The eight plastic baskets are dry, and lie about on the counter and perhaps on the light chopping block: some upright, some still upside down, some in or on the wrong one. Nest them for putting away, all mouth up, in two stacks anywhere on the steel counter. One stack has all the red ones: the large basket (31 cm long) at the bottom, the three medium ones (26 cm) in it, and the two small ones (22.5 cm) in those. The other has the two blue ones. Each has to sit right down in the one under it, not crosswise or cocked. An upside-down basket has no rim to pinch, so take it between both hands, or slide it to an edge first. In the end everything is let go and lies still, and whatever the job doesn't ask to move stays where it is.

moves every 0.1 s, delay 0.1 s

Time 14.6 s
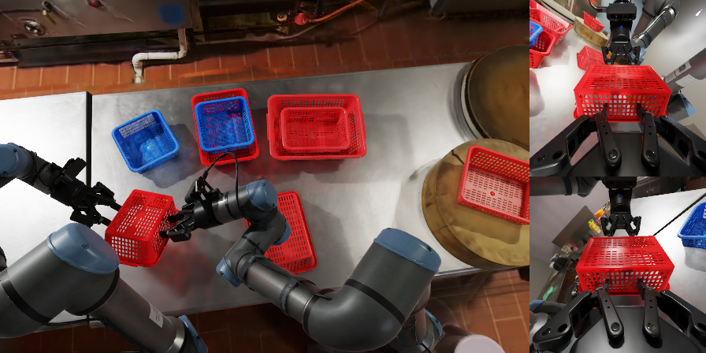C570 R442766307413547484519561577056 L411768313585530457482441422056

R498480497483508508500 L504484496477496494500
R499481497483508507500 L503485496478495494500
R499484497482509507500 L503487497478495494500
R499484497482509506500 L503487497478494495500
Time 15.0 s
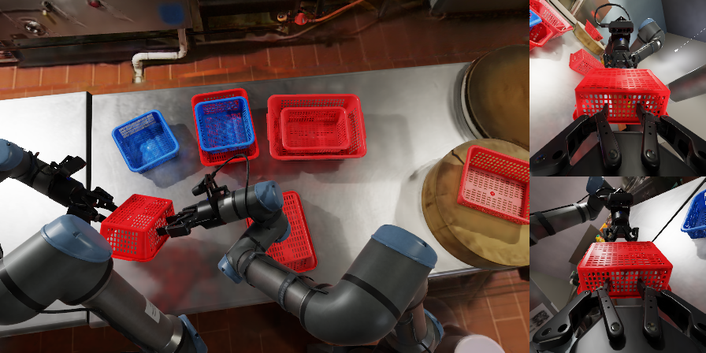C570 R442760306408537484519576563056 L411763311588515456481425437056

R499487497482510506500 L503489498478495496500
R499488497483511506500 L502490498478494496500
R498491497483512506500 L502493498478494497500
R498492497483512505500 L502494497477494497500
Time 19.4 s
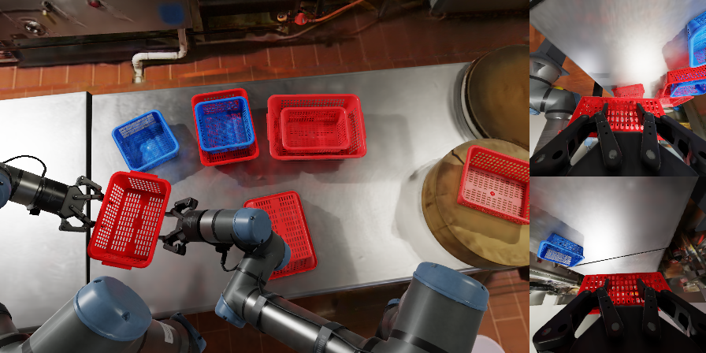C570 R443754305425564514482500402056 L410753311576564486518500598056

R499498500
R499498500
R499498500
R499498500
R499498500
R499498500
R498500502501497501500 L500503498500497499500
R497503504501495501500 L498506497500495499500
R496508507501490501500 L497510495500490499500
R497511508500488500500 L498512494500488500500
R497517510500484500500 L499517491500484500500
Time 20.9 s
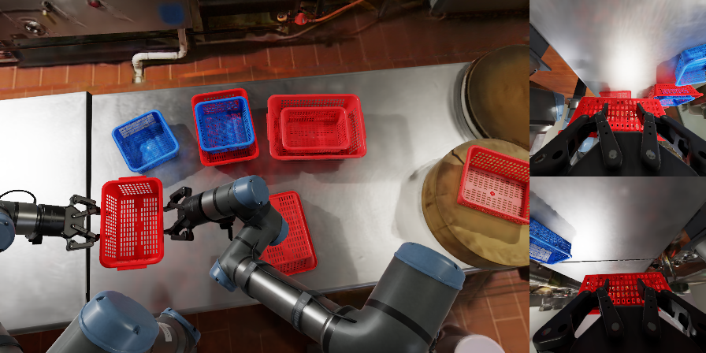C570 R441766311424564487517500401056 L408766306576563513483500599056

R493544515501476500500 L505544486500476499500
R493551512501479501500 L505552489500479499500
R493553509500482501500 L505555491499482499500
R495552504500489501500 L504553495499490499500
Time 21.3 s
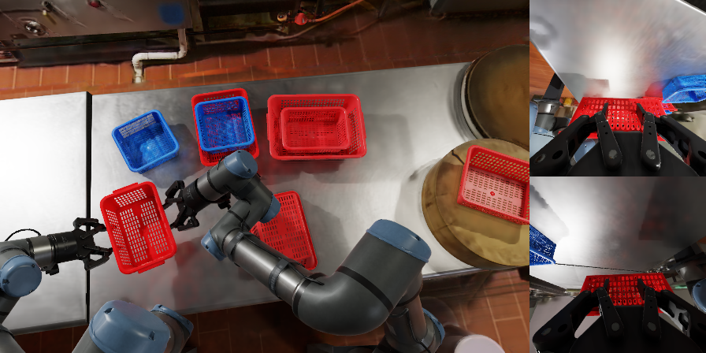C570 R439784316430564468542501409056 L409783301570563533457500590056

R496547502500494500500 L503548497500495499500
R498538499 L503540499
R499533499 L503534499
R498524499 L503525500
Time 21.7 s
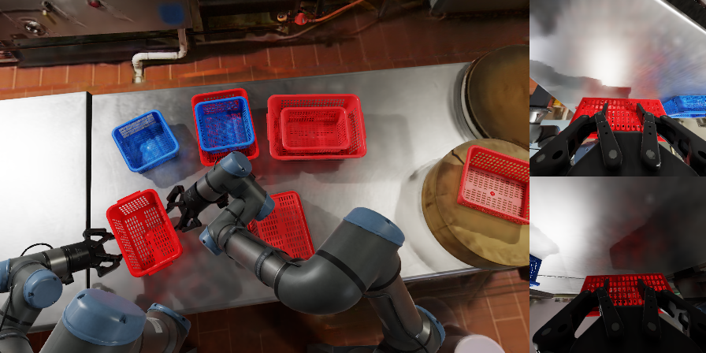C570 R438799317432564464547500412056 L409799301568563536453500588056

R499520499 L503520500
R502510501 L499511498
R506504502 L495505496
R510490505 L491492494
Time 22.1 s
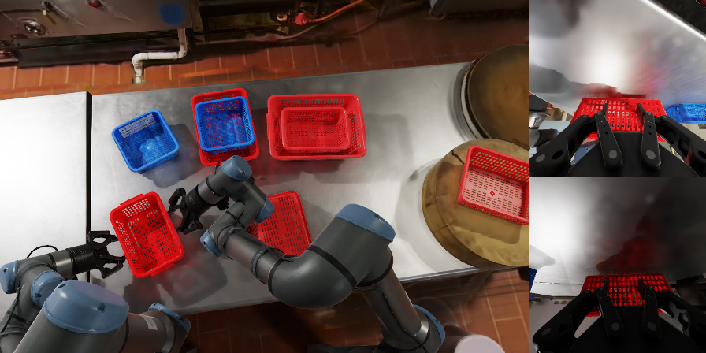C570 R438804317432564464547500412056 L409804300569563536453500588056

R514481507 L487483494
R519463510 L483469492
R524456511 L479462491
R535453511500502501500 L483459491
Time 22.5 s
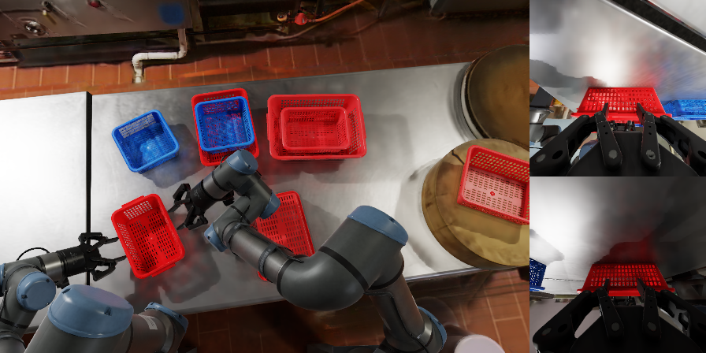C570 R445793320432564464547500412056 L404794297569563536453501588056

R543457509500503501500 L489462491
R559471504500505501500 L506471495500502500500
R569482499500505501500 L519478498
R579493495500506501500 L539489503500503500500
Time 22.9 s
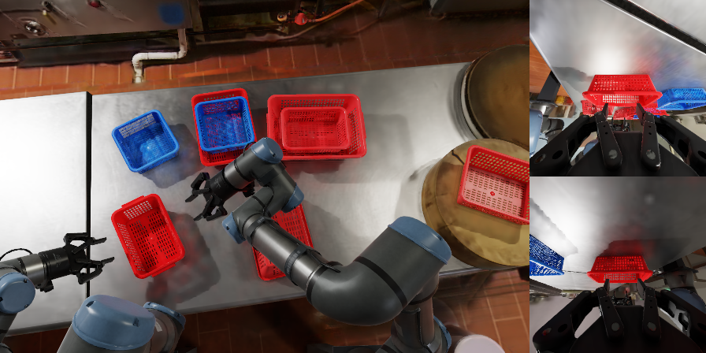C570 R464782322430564467543500410056 L404783295570563535455501589056

R580494495500506501500 L551493504500503499500
R582495495500507501500 L565497507500505499500
R582495495499507502500 L571496508501505499500
R582495494500507502500 L576497509501506499500
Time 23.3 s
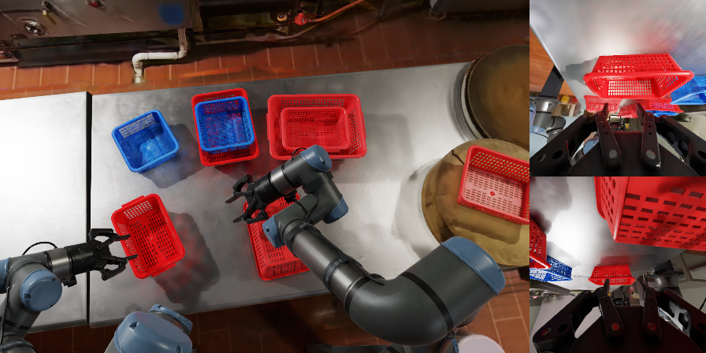C570 R494780321427563473535501406056 L426781298572562531460501591056

R581496494500506502500 L576497508501506498500
R579496494500506501500 L577497508500506498500
R579496494499506501500 L577496508501506498500
R571497494500505501500 L577496509501506498500
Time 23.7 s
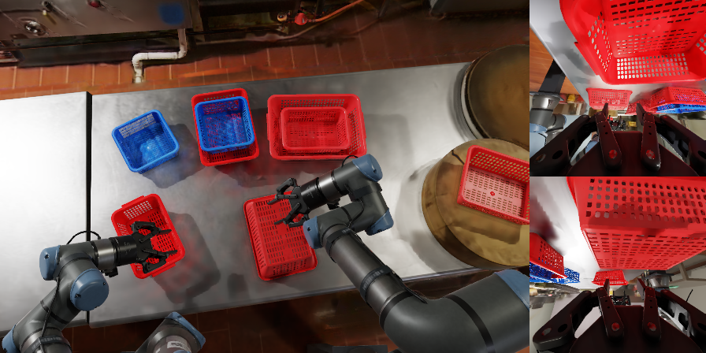C570 R523779319424561478528500404056 L454779301576560526466501594056

R564498495500504501500 L577497509501506498500
R549503496500503501500 L576497508500505498500
R541506497 L575497507500505498500
R522514498 L567498507500504498500
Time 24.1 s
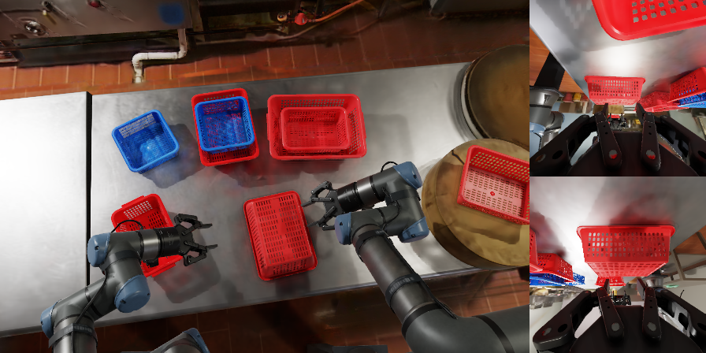C570 R542780318422560482524501403056 L481778305579558522473500596056

R510519499 L561500506500504498500
R501515500 L545504505
R500507500 L535508503
L517514503
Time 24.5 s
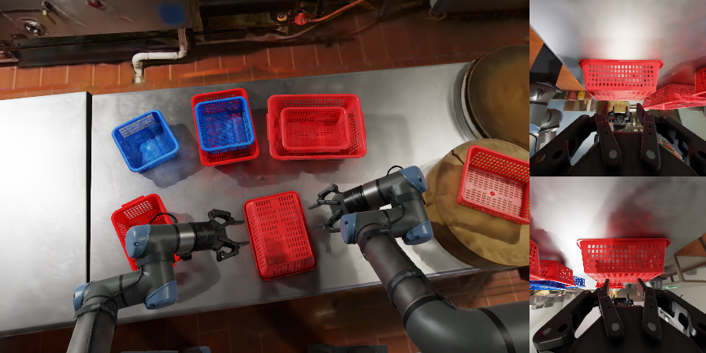C570 R545784318422560482523501403056 L499779307580556519477500597056

L509519500
L501514500
L501506500
hold
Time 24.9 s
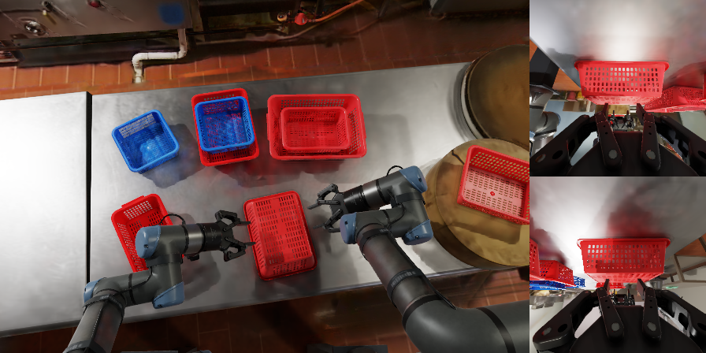C570 R545784318422560482523501403056 L502783307580556519477501597056

hold
R502505499 L499507500
R504511498 L499513500
R504519498 L499521500
R503523499 L500524500
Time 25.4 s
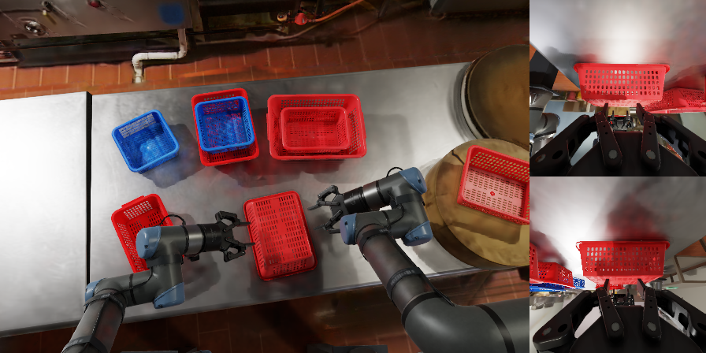C570 R546788318422560482523501403056 L502787307580556519477500597056

R500526500 L500527500501500501500
R500527500 L501528500
R499526500 L501528500
R499524499 L501527500
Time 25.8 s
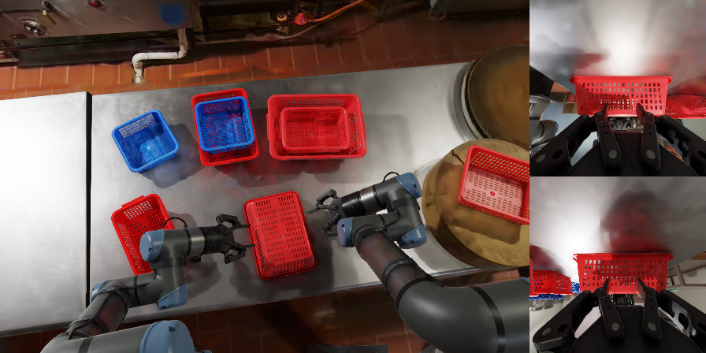C570 R546797318422560482523501403056 L502797307580557520477499597056

R497520499 L502522500
R496517499 L504518500
R494511499 L506512501
R493506498 L507508501
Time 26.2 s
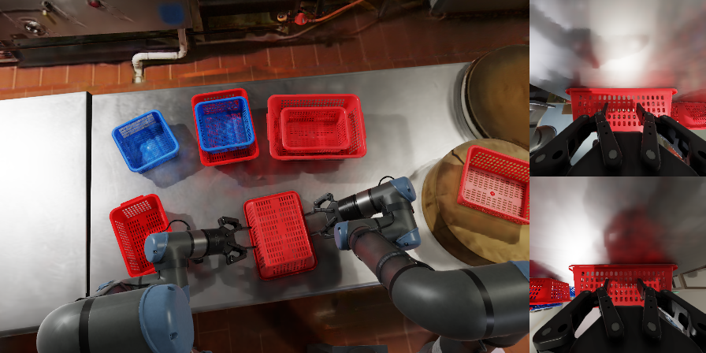C570 R544804317422560482523501403056 L503804307580557520477499597056

R495502497499504500500 L504503504500504500500
R498501496499507500500 L501501505500507500500
R500500493499511500500 L498500510500512500500
R499499492500513500500 L498500511500513500500
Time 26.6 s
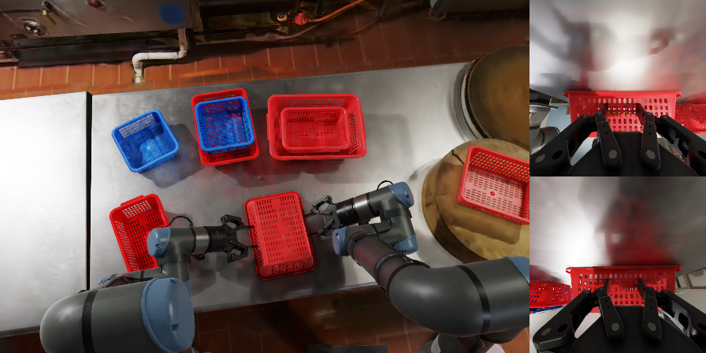C570 R544805316421561487516500401056 L504805309581557513484500599056

R498499490500517500500 L498499515500518500500
R497499489500520500500 L498499516500520500500
R497500488500520500500 L500499517501521500500
R496500489500519500500 L500501516501519500500
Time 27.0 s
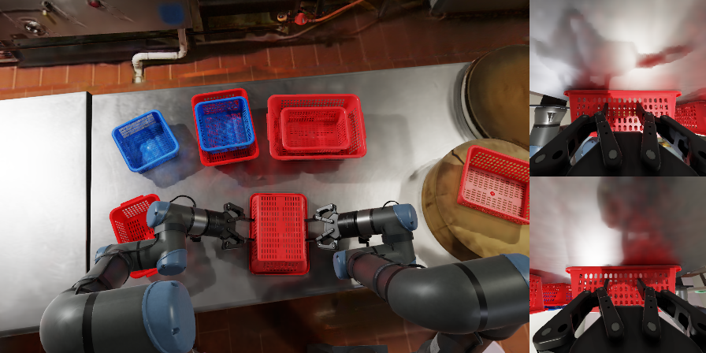C570 R543804312421561506493500400056 L503804315582557494507500600056

R497500491500516500500 L501501513500516500500
R496500492500514500500 L501501511500514500500
R497500494500510500500 L502501507500510500500
R497500496500507500500 L501501506500508500500
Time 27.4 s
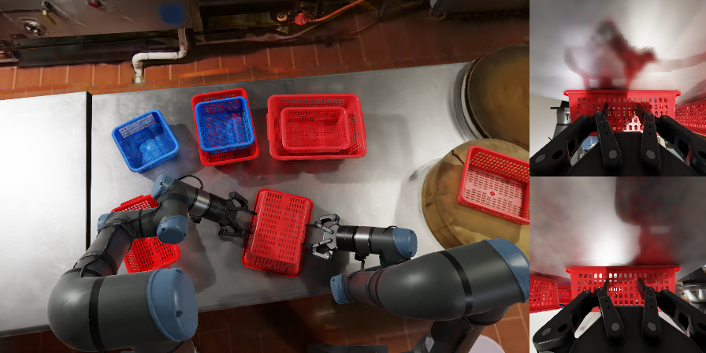C570 R542804309423561521474501403056 L503804319580557480525499597056

R499500498500503500500 L501501502500504500500
hold
hold
hold
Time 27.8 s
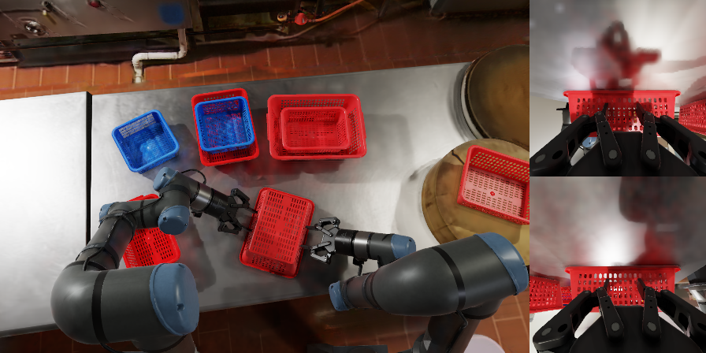C570 R542804309424561523472501404056 L503804320579557477529499596056

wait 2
R499500500
R498500500 L501501499
R497500501 L502501499
R497493501 L502494498
R498486500 L502487498
R497474501502500501500 L502475499501500499500
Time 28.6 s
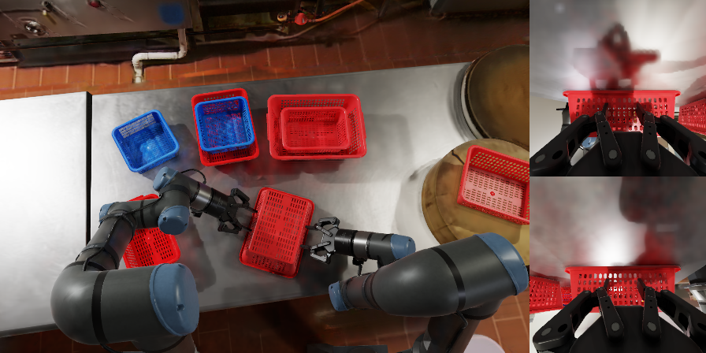C570 R542804309424561523471500404056 L503803320579557477529499596056

R496467502504500501500 L501469500502501498500
R493462504510501501500 L499463503508502494500
R492460504515501501500 L497462505511503491500
R490463505520502501500 L496464506515504489500
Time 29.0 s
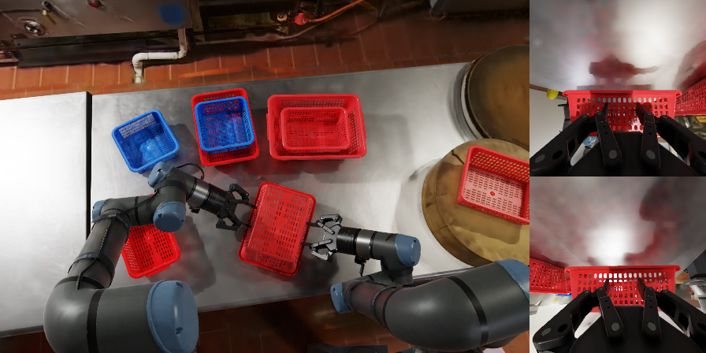C570 R541793309424559528470507405056 L502792321581556479530492595056

R489467506522501501500 L496467507516504488500
R489473506523501502500 L495472508518505488500
R489475506523500502500 L495474507518506487500
R489478505523500502500 L496476507517507488500
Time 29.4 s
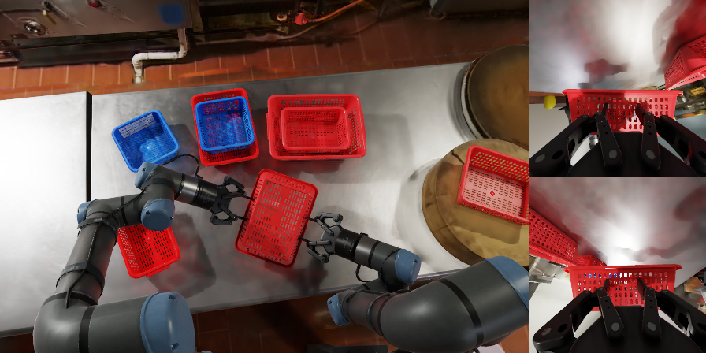C570 R537781312424546546467534412056 L500780325588546486532465588056

R488479506523500501500 L495476507517508488500
R488481506523499501500 L495478507516508489500
R488481506523499501500 L495479507516509488500
R488482505523498501500 L495481508516510488500
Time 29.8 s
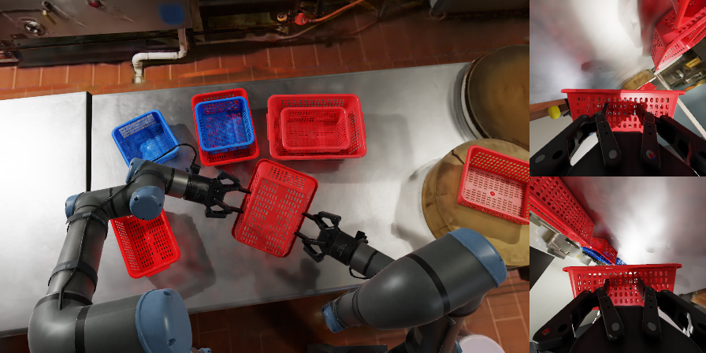C570 R534774314423530557466557425056 L497771328592536487533442575056

R488483505523498500500 L495482508516511488500
R488485505522498499500 L495484507516511488500
R488486506522498498500 L495485506516511488500
R488487505521497497500 L495487506515512488500
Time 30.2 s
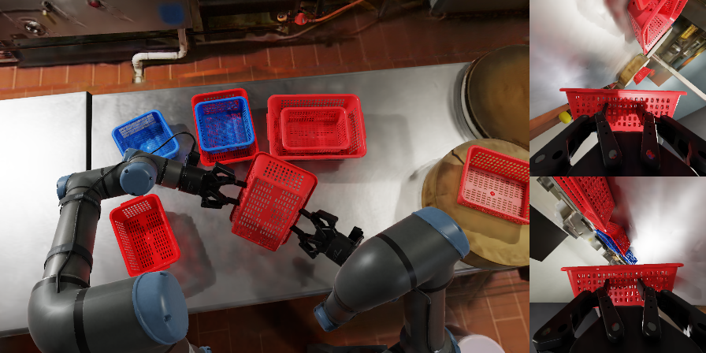C570 R530768316423513562467576444056 L495764331595525481532423556056

R489487505521497496500 L495488506515512488500
R490489503520496495500 L496491505514513488500
R491490503520496494500 L496492504514512487500
R493491503519495493500 L496494504514513487500
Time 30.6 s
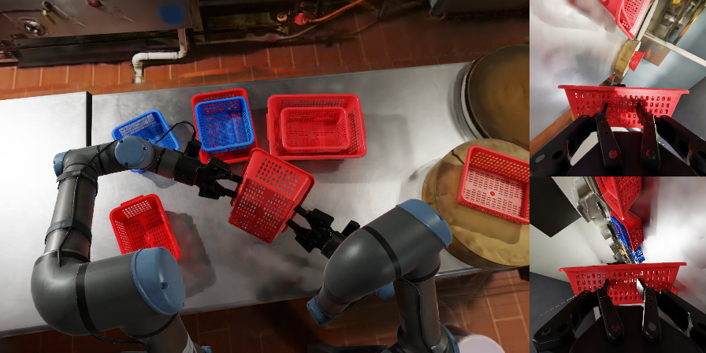C570 R528765317421504561472587459056 L493761332595517473528413541056

R490486505526493490500 L496491508520517483500
R496492502518494491500 L497497502515512486500
R495492502518494490500 L498498502515511487500
R497493502517493489500 L499500501515511486500
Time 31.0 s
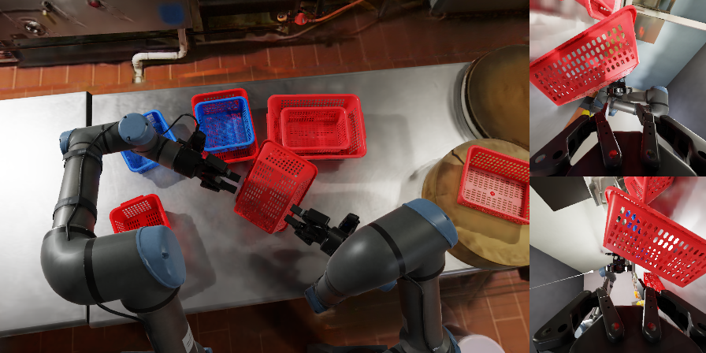C570 R525761318416496554486598485056 L492758334591507458514402515056

R498494501517492488500 L500501501515511487500
R499494501517492488500 L501502500515510487500
R499494501517492487500 L501502500516509487500
R499494501516491487500 L501502499516509488500
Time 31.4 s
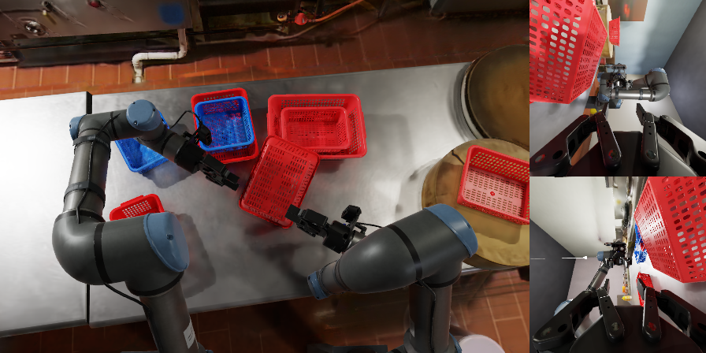C570 R524759318411499545501600505056 L492758334585502448499400494056

R499494500516491486500 L500502499517509488500
R498494500516491486500 L500502499517509489500
R499494500516491486500 L500502499518508489500
R499495501516491486500 L501502499518507491500
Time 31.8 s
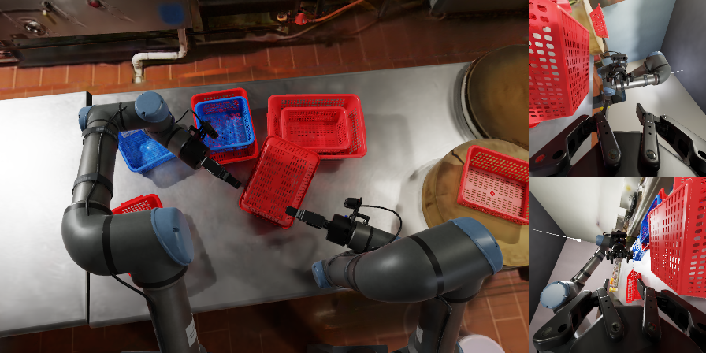C570 R524758318407507535517595526056 L492758334579503439483405474056

R499495500515491486500 L501501499519507491500
R498495500516491485500 L500500499519507492500
R499495500516491485500 L500499499520506493500
R499497500516491486500 L500499499521505494500
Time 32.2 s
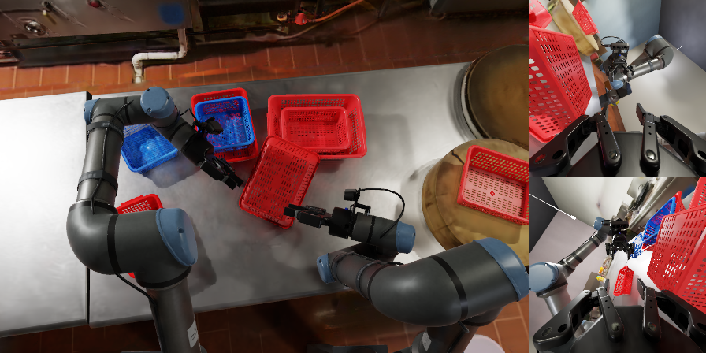C570 R523757318405519527529584546056 L492759334575510434471416454056

R499497499516492486500 L501498498522505494500
R498498499516493486500 L500498498522505495500
R498497499517493486500 L500497498522505496500
R498499499516494487500 L500497498522504497500
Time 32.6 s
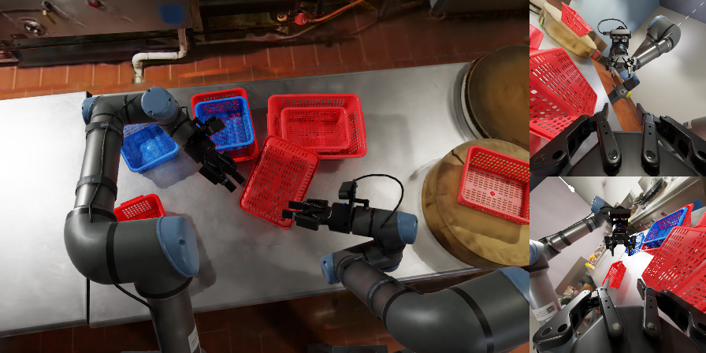C570 R522756318407530523538567564056 L492758333572524435463434435056

R499499499516494488500 L501497497520503497500
R498499499511496491500 L501498498514502498500
R498499500510497492500 L501498498513502498500
R498500499509498492500 L501498499513502498500
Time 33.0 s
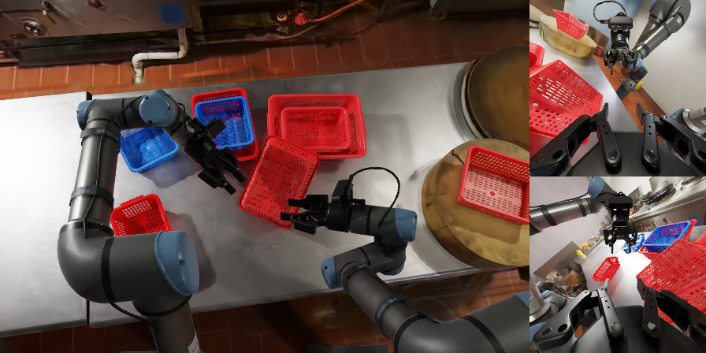C570 R522756318410538523541551576056 L493757333571535438459449424056

R499500499511498491500 L501498498515502498500
R499499499511498491500 L501498498515501498500
R498499500511498491500 L501498498516501498500
R498500500511498491500 L501498498515501498500
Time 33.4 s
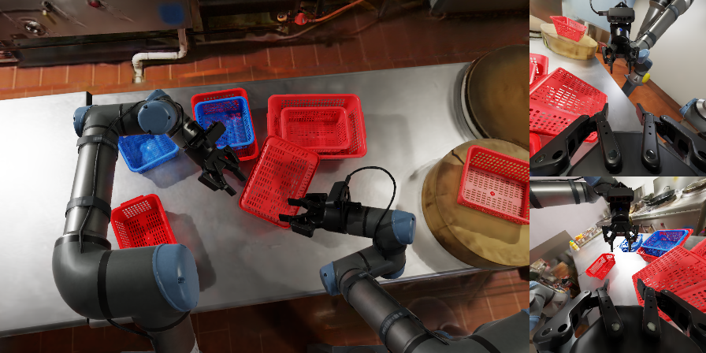C570 R521756318414544526544535583056 L493757332570545445457466417056

R498500499512498490500 L500499499515501498500
R498500499513498489500 L500499498516501497500
R498499499511498491500 L500499498515501497500
R498500499511499490500 L501499498516500497500
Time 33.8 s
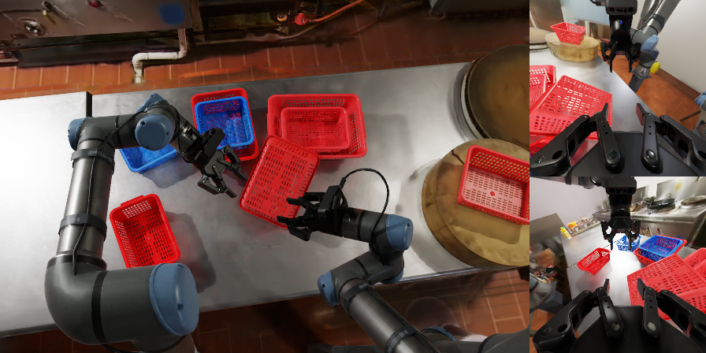C570 R521756318420551532545516588056 L493756331571553454454484412056

R499500499512500489500 L501499498516500497500
R498499499511500490500 L501499498514500497500
R499499500506500495500 L500499500507500498500
L500500500
